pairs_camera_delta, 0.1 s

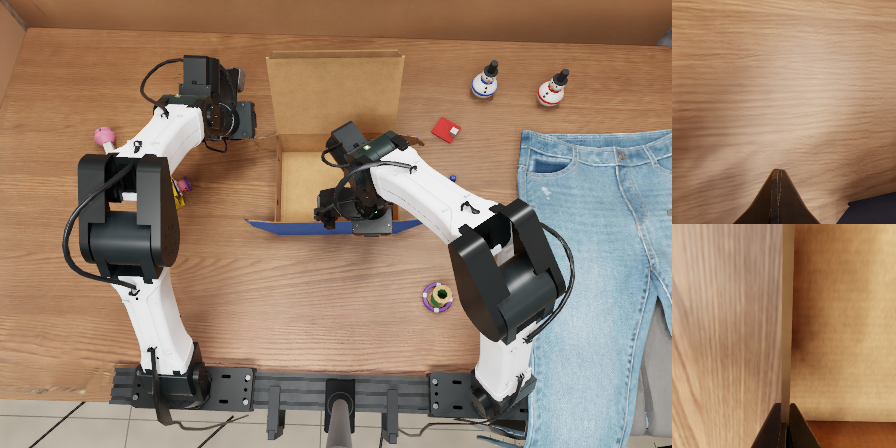R 59 -3 899, 0 35 94, -1 -94 35, 2. L -177 -199 975, 27 -13 95, 96 0 -27, 0. Camera 910, 0 -33 -94

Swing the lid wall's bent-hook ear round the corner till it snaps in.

R: position x=-1 y=+6 z=+8 rotation rx=-1.5 ry=+0.3 rz=-0.3 grip=-2 | L: position x=+19 y=+11 z=-4 rotation rx=-0.1 ry=+0.6 rz=+1.6
